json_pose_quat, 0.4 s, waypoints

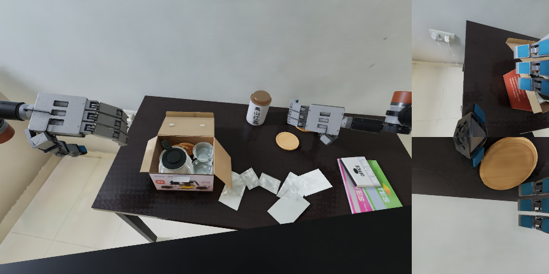R 663 -555 30, 66 -55 -51, -73 -63 -27, 89, tips -100 -48 145, -130 -155 145, -101 -170 142, -75 -190 139. L 529 283 193, 36 3 -93, 35 -93 11, 83, tips -101 53 142, -125 156 144, -94 167 143, -62 176 139. Base. Head -8 52. Camera 129 -9 682, 61 -8 -79, -13 -99 0
{"right": {"position": [0.663, -0.555, 0.030], "rotation": [0.094, 0.760, -0.419, 0.487], "gripper": 0.089, "thumb": [-0.100, -0.048, 0.145], "index": [-0.130, -0.155, 0.145], "middle": [-0.101, -0.170, 0.142], "ring": [-0.075, -0.190, 0.139]}, "left": {"position": [0.529, 0.283, 0.193], "rotation": [0.022, 0.966, 0.184, 0.181], "gripper": 0.083, "thumb": [-0.101, 0.053, 0.142], "index": [-0.125, 0.156, 0.144], "middle": [-0.094, 0.167, 0.143], "ring": [-0.062, 0.176, 0.139]}, "base": [0.000, 0.000, 0.000], "head": [-0.139, 0.905]}

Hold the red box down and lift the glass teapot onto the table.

{"right": {"position": [0.662, -0.554, 0.056], "rotation": [0.094, 0.761, -0.419, 0.486], "gripper": 0.108, "thumb": [-0.100, -0.045, 0.146], "index": [-0.139, -0.168, 0.143], "middle": [-0.110, -0.183, 0.140], "ring": [-0.084, -0.204, 0.137]}, "left": {"gripper": 0.084, "thumb": [-0.101, 0.054, 0.142]}, "head": [-0.137, 0.904]}
